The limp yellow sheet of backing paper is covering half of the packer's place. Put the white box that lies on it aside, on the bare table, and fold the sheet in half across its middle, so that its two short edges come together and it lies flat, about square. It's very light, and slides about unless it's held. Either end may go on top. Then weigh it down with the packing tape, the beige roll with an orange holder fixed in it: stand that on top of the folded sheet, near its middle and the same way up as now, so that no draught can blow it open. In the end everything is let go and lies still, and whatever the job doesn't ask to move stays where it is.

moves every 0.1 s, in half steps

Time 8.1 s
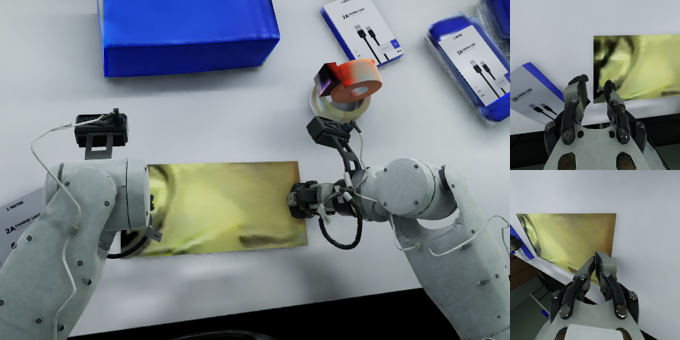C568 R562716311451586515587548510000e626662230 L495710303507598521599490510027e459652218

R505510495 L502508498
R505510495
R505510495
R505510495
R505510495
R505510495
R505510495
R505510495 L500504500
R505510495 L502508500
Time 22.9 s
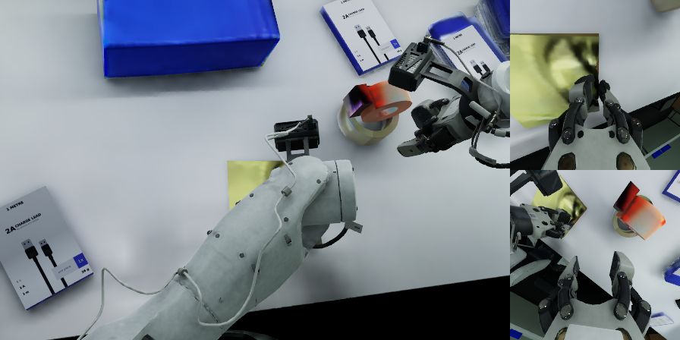C568 R599676329473596503556514581065e663614265 L573714310532592523594466508008e497650240

R530476601516454486535
R530474601516454486524
R522492588514460490528e458472551
R516512573509468491517e462472543
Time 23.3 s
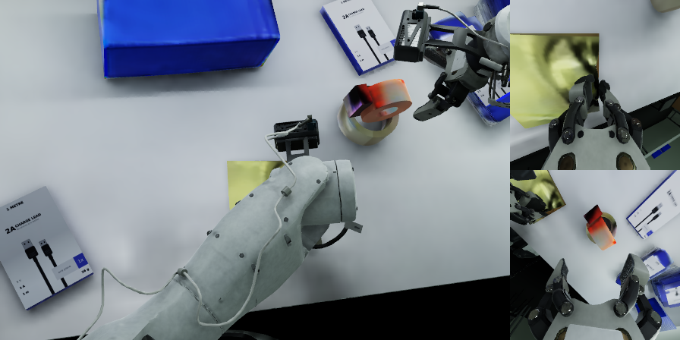C568 R604674347480598505527501596103e654612275 L573714310532592523594466508008e497650240

R510524540505484493509
R498528514
R498520502 Le509502493
R500508498e500490502 Le509502493
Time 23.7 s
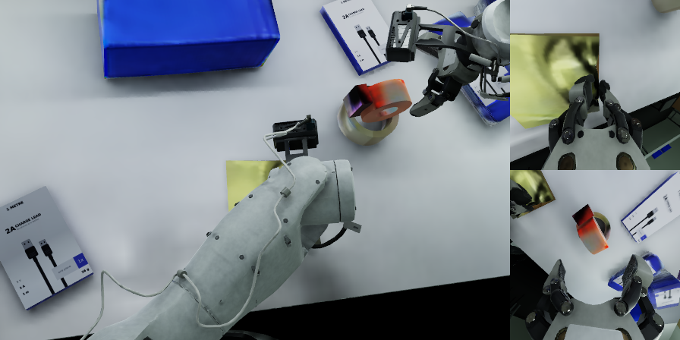C568 R604679351482598506523499597108e651611277 L572714310531592523594466508008e498650239

Re502488502
R504498503
hold
hold
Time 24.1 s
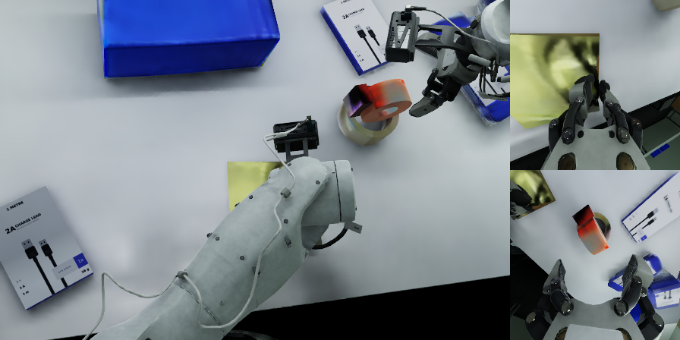C568 R604679351482598506523499597108e651610278 L573714310532592522594466508008e498650239

hold
hold
hold
R492518499 L500500500500500500514
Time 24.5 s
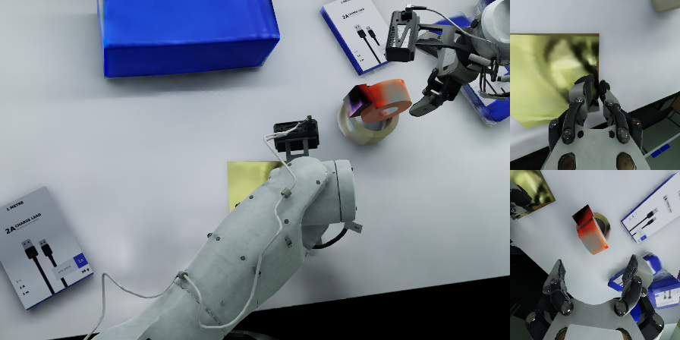C568 R604679351481598506523498597108e651611278 L573714310532592522594466508009e498650239

R484536498498496502500 L500500500500500500513
R480560495496496501500 L500500500500500500510
R482570497
R486566496 L496474499
